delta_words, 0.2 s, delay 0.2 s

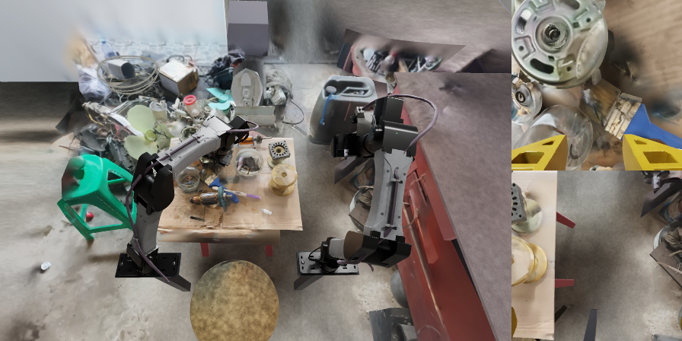R 309 665 461, -2 88 48, 100 1 3, 94. L -136 854 541, -30 91 29, 89 37 -26, 31. Camera 988, 2 87 50, 100 -2 0

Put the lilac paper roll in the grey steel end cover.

R right 0 tipaway 0 open 1 L right 54 up 5 near 1 tipaway 6 cw 8 tipleft 9 open 1
